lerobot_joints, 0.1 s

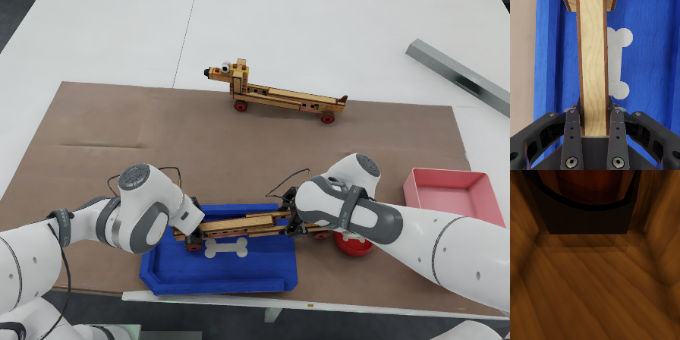R joints 38 -7 -5 -146 46 142 80, 362 -73 75, -7 48 -88, -99 -15 0, 64. L joints -38 -23 0 -160 -23 147 64, 322 153 73, 4 -29 -96, -99 -14 1, 32. Camera 0 -1 975, 51 1 -86, 6 -100 2
{"right_j1.pos": 38.3, "right_j2.pos": -7.4, "right_j3.pos": -5.4, "right_j4.pos": -145.6, "right_j5.pos": 46.3, "right_j6.pos": 141.9, "right_j7.pos": 79.8, "right_grip.pos": 73, "left_j1.pos": -38.4, "left_j2.pos": -23.2, "left_j3.pos": 0.5, "left_j4.pos": -160.1, "left_j5.pos": -22.6, "left_j6.pos": 146.9, "left_j7.pos": 64.5, "left_grip.pos": 37}

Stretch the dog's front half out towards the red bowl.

{"right_j1.pos": 36.5, "right_j2.pos": -11.6, "right_j3.pos": -5.9, "right_j4.pos": -148.4, "right_j5.pos": 41.3, "right_j6.pos": 141.6, "right_j7.pos": 83.0, "right_grip.pos": 28, "left_j1.pos": -38.7, "left_j2.pos": -23.5, "left_j3.pos": 0.8, "left_j4.pos": -160.9, "left_j5.pos": -23.5, "left_j6.pos": 147.5, "left_j7.pos": 64.8, "left_grip.pos": 0}
